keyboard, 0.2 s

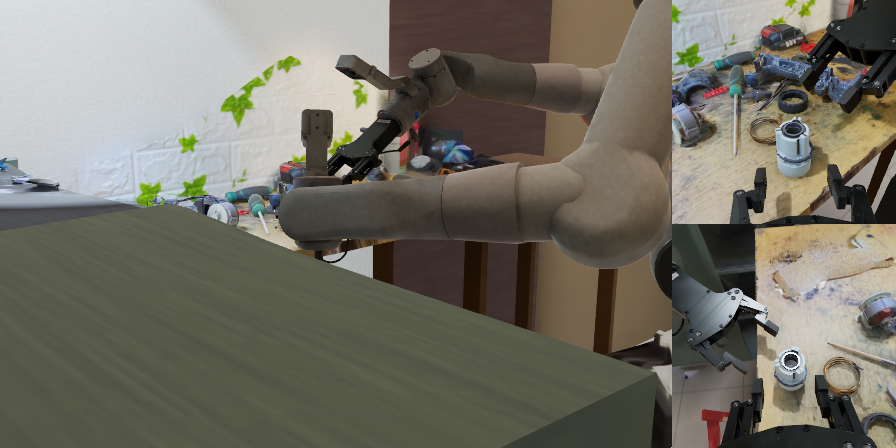R 1 234 1317, -64 56 -52, -62 1 78, 45. L -35 283 1237, -5 24 97, 100 0 5, 53. Camera 326, 0 23 97, 100 0 0

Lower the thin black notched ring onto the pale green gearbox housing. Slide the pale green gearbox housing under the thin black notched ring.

R> d9 r19 w10 i2 l2 x1 L> a1 r13 s13 x1
